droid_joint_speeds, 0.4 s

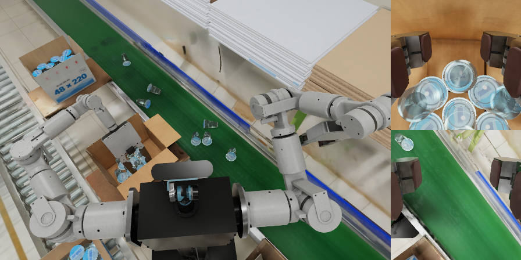R joints -145 -102 99 104 10 147 -158, 260 -511 439, 30 -1 -95, -3 -100 0, 101. L joints -3 52 9 -77 57 -89 -76, 347 239 112, -36 -34 -87, -62 78 -5, 79. Camera -196 -26 1313, 54 -2 -84, -7 -100 -2

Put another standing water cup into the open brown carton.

[0.00, 0.00, 0.00, 0.00, 0.00, 0.00, 0.00, 0.00, -0.71, 0.19, -0.19, 0.42, -0.41, -0.64, -0.40, 0.23]
